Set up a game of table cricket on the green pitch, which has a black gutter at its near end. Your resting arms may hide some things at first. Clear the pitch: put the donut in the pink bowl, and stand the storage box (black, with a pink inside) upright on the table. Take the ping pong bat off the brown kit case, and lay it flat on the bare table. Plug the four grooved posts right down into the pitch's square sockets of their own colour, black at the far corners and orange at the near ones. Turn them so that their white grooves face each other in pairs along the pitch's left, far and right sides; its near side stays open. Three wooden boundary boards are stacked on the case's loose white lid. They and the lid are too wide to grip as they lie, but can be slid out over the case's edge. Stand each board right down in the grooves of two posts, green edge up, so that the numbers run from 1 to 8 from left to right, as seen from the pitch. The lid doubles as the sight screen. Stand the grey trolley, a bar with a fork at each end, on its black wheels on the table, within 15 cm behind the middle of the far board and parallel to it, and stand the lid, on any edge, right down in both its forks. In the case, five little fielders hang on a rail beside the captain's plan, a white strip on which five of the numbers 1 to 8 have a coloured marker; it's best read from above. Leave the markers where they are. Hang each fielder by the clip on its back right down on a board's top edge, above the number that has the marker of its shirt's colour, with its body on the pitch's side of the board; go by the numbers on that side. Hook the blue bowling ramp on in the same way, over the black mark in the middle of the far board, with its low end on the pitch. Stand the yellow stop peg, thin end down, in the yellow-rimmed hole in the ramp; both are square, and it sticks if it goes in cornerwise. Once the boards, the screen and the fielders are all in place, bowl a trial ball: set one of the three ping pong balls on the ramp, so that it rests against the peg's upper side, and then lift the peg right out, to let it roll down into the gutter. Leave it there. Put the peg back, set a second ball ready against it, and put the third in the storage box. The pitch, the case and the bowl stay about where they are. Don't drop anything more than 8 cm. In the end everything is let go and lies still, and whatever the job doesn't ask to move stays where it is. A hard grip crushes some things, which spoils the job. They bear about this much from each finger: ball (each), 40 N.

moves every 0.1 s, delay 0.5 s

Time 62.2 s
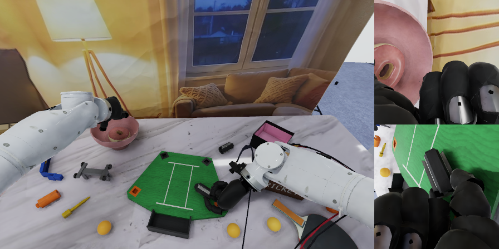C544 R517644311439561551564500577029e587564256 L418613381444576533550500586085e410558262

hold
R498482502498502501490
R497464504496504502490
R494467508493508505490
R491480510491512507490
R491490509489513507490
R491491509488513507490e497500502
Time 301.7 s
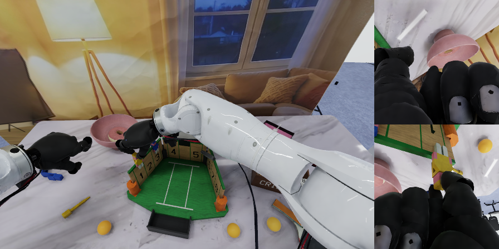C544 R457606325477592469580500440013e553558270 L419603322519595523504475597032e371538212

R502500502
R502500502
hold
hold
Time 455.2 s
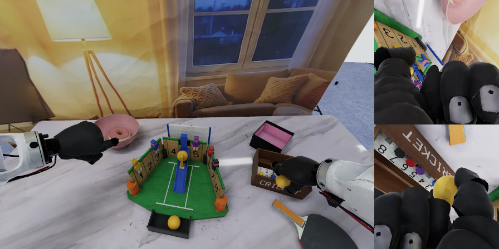C544 R576624315495600492487492401035e621544218 L439596325519594530561465571030e374544219

R507493526503503497490
R507493525503503497490
R510494531503504496490
R510493536504504496490
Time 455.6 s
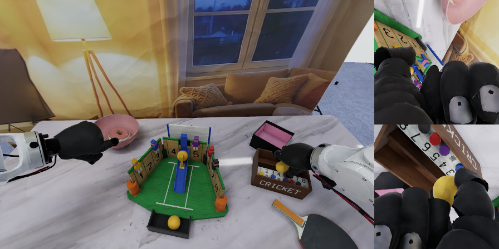C544 R580621326500600496482496402035e618549223 L439596325519594530561465571030e374544219

R506495524503502497490
R506497524502503497490
R509499530502504496490
R510497535503504496490
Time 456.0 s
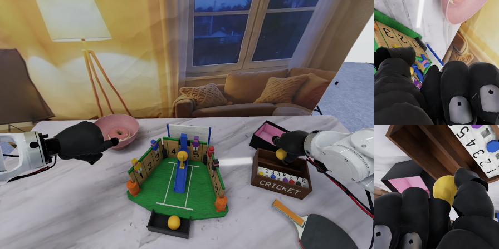C544 R583619337506600500477502403035e615553230 L439596325519594530561465571030e374544219

R507498524502503497490
R507504524503503497490
R509510529503503496490
R509512532503504496490
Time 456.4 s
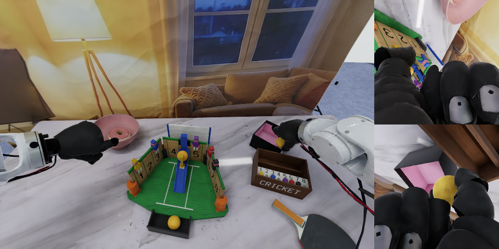C544 R587617349511599504473507404035e610556237 L439596325519594530561465571030e374544219

R506507521502503498490
R504516515501502499490
R506526516501502498490
R504532515501502497490
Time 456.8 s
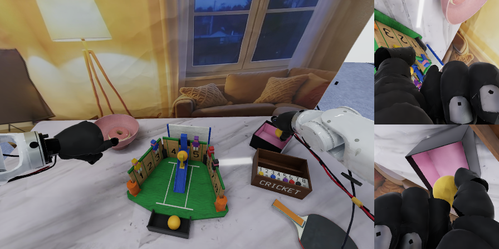C544 R590618359516598507470512405035e604558244 L439596325519594530561465571030e374544219

R504521510
R502519503
R502518501
R500519499
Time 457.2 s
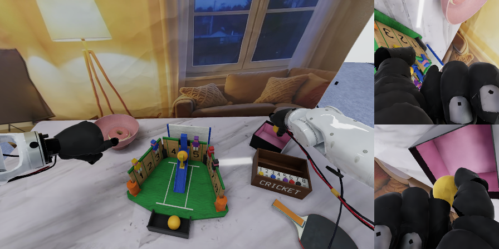C544 R593625368520597510467516407035e595561252 L439596325519594530561465571030e374544219

R500517499
R500514499
R499511499
R500509499
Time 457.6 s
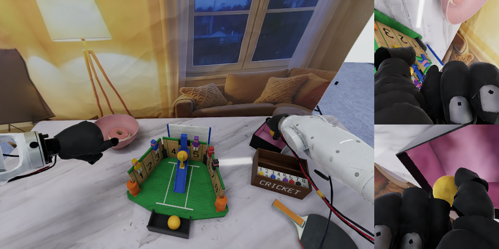C544 R594633371522597511466518408035e587563256 L439596325519594530561465571030e374544219

R500509499
R500509499
R499508500
R499505500
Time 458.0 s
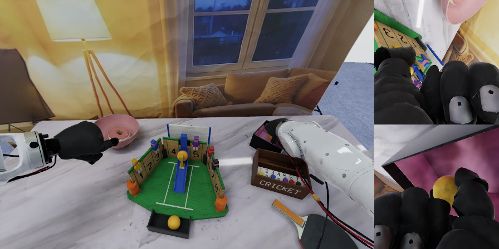C544 R594639371522597510466518408035e583565258 L439596325519594530561465571030e374544219

hold
hold
hold
hold
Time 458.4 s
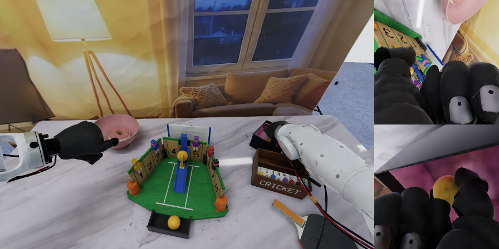C544 R594642371522597510466518408035e581565259 L439596325519594530561465571030e374544219

R499500500500500500517
R500500500500500500517
R500500500500500500513
hold
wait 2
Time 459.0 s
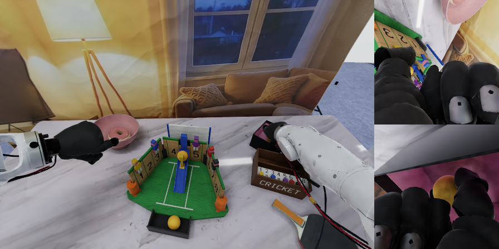C544 R594642371522597510466518408035e580565259 L439596325519594530561465571030e374544219

hold
hold
hold
hold
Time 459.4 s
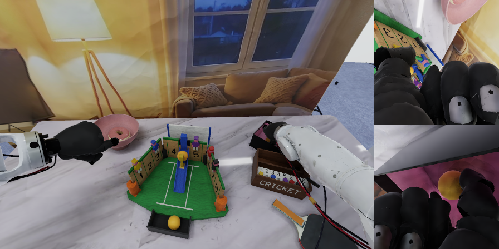C544 R594642371522597510466518408044e582565258 L439596325519594530561465571030e374544219

hold
R500478500
R500456499
R503446493502499504500
R503448485502498508500
R507454473502499511500
R508459466502499514500
R510465460502498515500
R512468457502498515500
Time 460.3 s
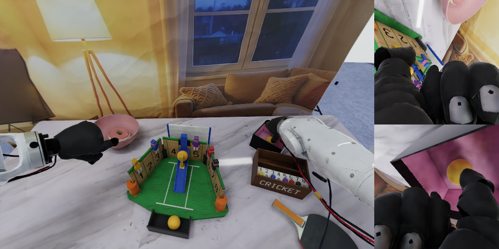C544 R594629369520597510466516408044e592562253 L439596325519594530561465571030e374544219

R512471455502498516500
R513472455502499516500
R510485473501500508500
R505497491
